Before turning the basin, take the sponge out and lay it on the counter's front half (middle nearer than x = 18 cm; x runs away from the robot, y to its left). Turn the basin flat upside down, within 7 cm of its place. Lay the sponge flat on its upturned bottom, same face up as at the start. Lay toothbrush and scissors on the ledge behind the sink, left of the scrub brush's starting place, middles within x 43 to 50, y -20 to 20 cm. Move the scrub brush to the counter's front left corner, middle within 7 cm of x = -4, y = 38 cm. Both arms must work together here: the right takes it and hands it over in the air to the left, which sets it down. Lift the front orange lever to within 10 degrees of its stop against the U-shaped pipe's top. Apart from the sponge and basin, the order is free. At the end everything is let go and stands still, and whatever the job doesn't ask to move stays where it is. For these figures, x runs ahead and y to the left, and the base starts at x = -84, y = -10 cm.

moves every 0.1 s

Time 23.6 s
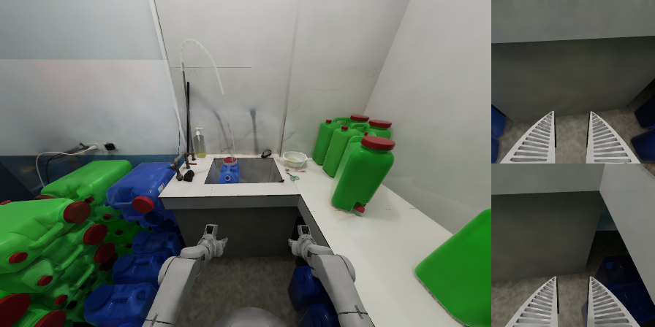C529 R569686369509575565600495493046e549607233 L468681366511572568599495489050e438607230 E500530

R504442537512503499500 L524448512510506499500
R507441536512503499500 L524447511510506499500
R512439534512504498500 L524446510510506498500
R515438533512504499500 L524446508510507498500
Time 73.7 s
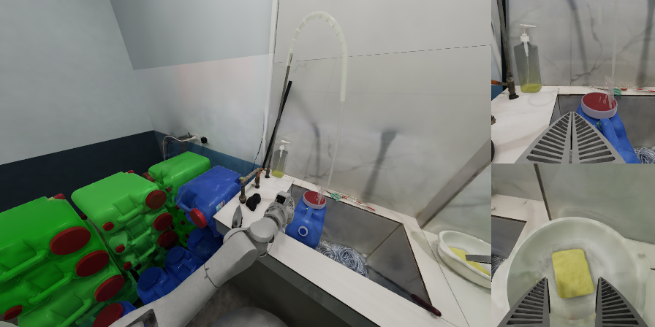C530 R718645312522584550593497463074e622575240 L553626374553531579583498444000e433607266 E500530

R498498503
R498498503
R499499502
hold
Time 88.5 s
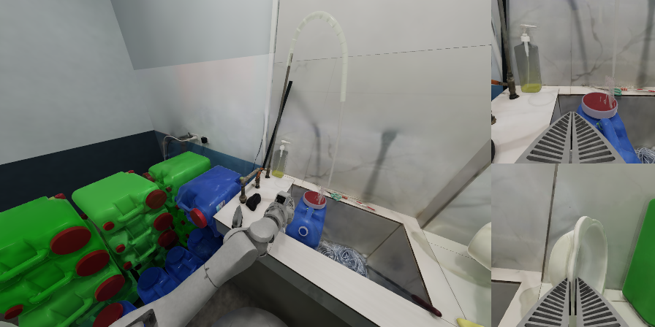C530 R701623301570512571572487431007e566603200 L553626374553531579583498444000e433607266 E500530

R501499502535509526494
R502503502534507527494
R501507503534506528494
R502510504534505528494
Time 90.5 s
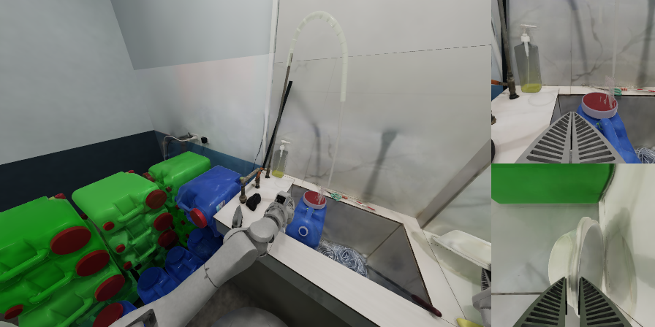C530 R703637303576504564498600496030e559612226 L553626374553531579583498444000e433607266 E500530

R503508503495500506540
R503508502494500506540
R504508502494500507540
R504507502494501507540
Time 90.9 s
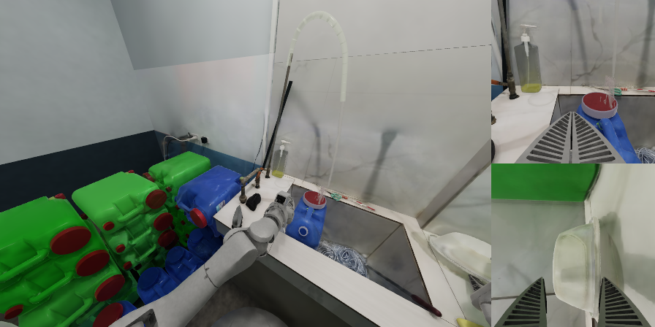C530 R704642304575518564488598487092e560612226 L553626374553531579583498444000e433607266 E500530

R505507501494501506536
R505506503495500506522e509499495
R505505503495500506508e510499495
R504505502495500505500
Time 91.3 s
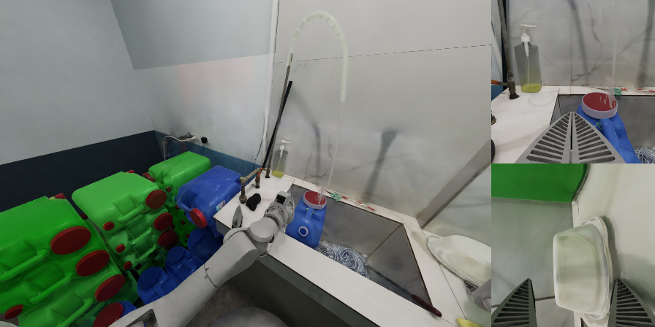C530 R706645305573529561479596479119e563612225 L553626374553531579583498444000e433607266 E500530

R502502502498500503500
hold
R493499496
R486498490
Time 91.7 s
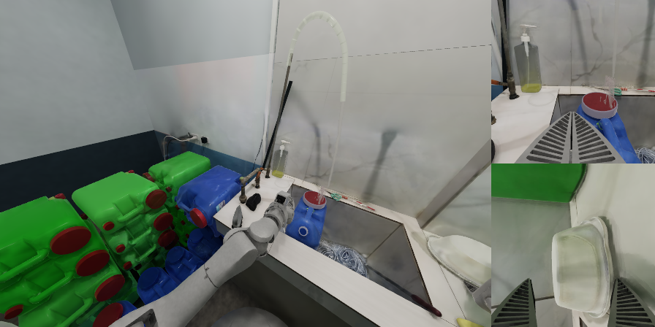C530 R705645305573531561478595479119e563612225 L553626374553531579583498444000e433607266 E500530

R476491480
R469483473
R465482464492492493500
R463484459484484486500e489473429
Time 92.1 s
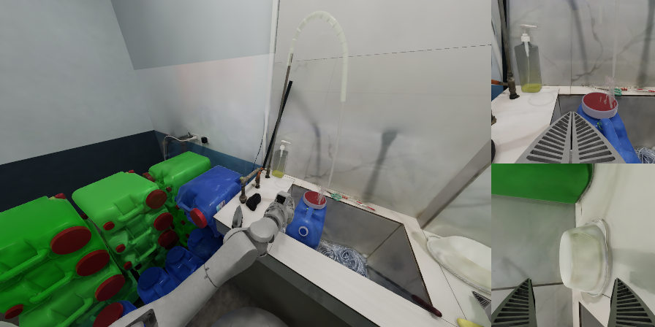C530 R692637294570529565486595472119e553607211 L553626374553531579583498444000e433607266 E500530

R469494458479479482500e504466423
R472503462477477481500
R474507464476477481500
R475506462476477481500
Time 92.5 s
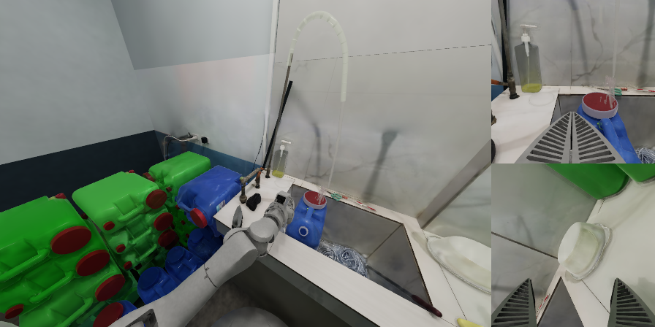C530 R681636280556533576525581447119e556594186 L553626374553531579583498444000e433607266 E500530

R476505462477477481500e513458454
R477505462477477481500e511456458
R477505463477477481500
R477504464478477481500
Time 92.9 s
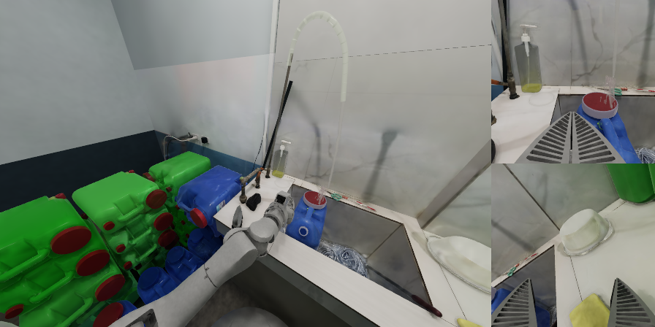C530 R671637266540544580564549441119e560578171 L553626374553531579583498444000e433607266 E500530

R476502465478477480500
R476501465478477480500
R478504469479478481500
R479507472480479482500
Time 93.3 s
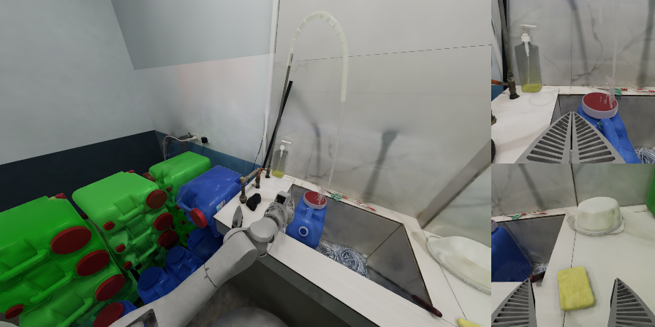C530 R661639254529559575590511457119e560565163 L553626374553531579583498444000e433607266 E500530

R488516490487485487500
R498525505492491493500e512499500
R503522511497496497500e513505502
R505514510
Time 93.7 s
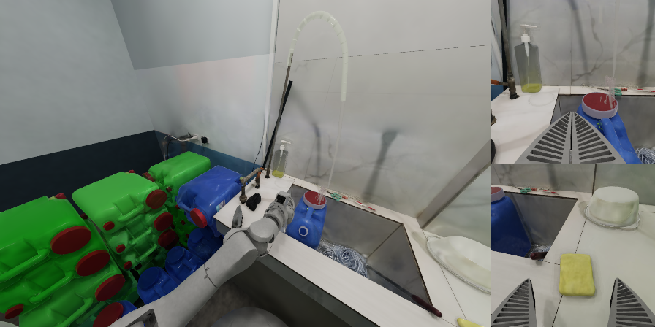C530 R659646254526564572595499468119e562562163 L553626374553531579583498444000e433607266 E500530

R504508505
R502503502
R502501500
R502501500
R502501500
R502501500
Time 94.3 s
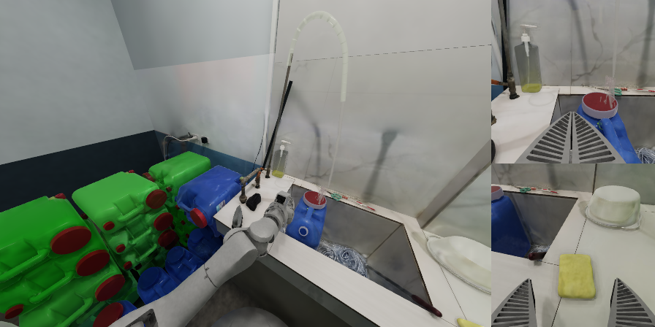C530 R660647256526564573595498468120e563564163 L553626374553531579583498444000e433607266 E500530

hold
hold
R504508507499500500471
R507514514499499500471
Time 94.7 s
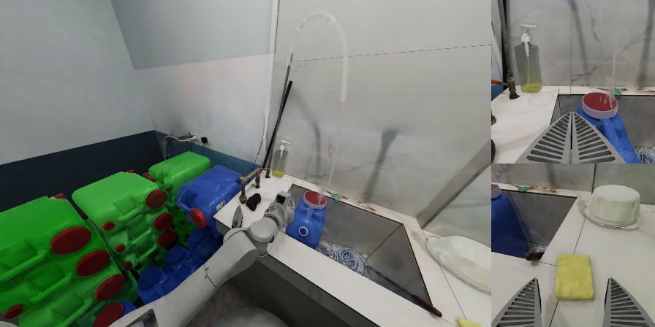C530 R661649256526564572595498468102e564564164 L553626374553531579583498444000e433607266 E500530

R509519520500498500489
R511522523
R508516520
R505510515
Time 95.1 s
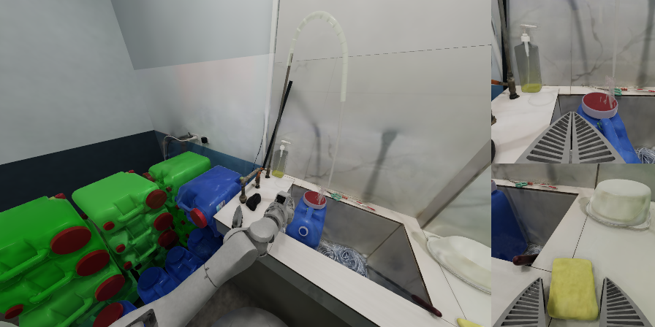C530 R665656264525564573595497469089e570571168 L553626374553531579583498444000e433607266 E500530

R503507508
R501505504
R500503501
R500502500
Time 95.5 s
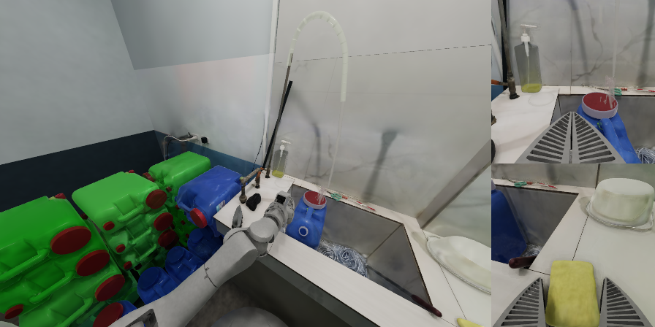C530 R666658267525564573595497469089e572573169 L553626374553531579583498444000e433607266 E500530

R500502499
R499502499
R499502499
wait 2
R500500499500499500461
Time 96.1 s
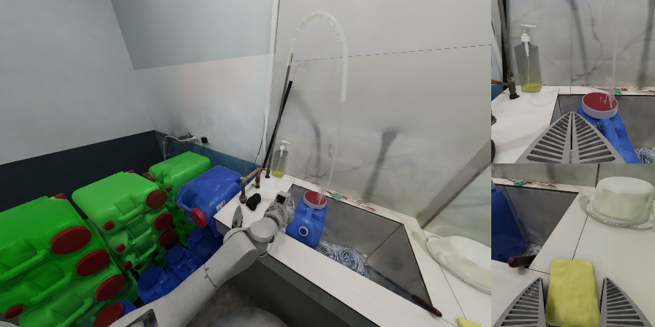C530 R665658266525564573595497469079e572573169 L553626374553531579583498444000e433607266 E500530

R500500499500499500461
R500499501500500500481
R500498501500500500486
R500499501500500500486
